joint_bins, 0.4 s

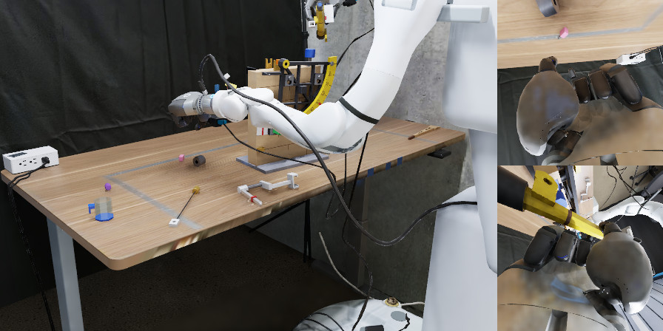R joints 6 -65 -53 -100 38 20 58, 457 -63 421, -42 39 -82, -75 -66 7, 18, tips -77 -150 221, -76 -177 223, -38 -138 130, -17 -140 127, 0 -149 119. L joints 49 20 11 -95 55 20 -7, 680 262 125, 45 -21 -87, 78 56 27, 34, tips -57 149 219, -57 192 220, -22 149 125, -2 151 121, 15 158 110. Camera -520 1135 496, 69 -64 -32, -68 -73 0

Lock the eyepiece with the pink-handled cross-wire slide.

122 124 133 126 112 156 117 0 128 128 128 128 128 128 128 128 128 128 128 128 128 128 128 108 119 128 158 121 136 115 84 128 128 128 128 128 128 128 128 128 128 128 128 128 128 128
